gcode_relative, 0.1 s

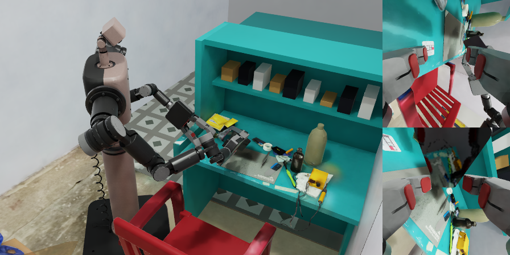R 627 -46 133, 45 78 -42, 60 8 79, 64. L 483 71 82, 67 -51 -54, 46 -29 84, 106. Camera 173 -1554 1294, 11 82 -56, 99 -14 0

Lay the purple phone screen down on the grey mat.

T1 G91 G1 X0.0 Y0.0 Z0.0 A0.0 B0.0 C0.0 S14.3
T2 G91 G1 X2.8 Y-6.1 Z5.5 A-1.0 B0.6 C0.1 S106.0
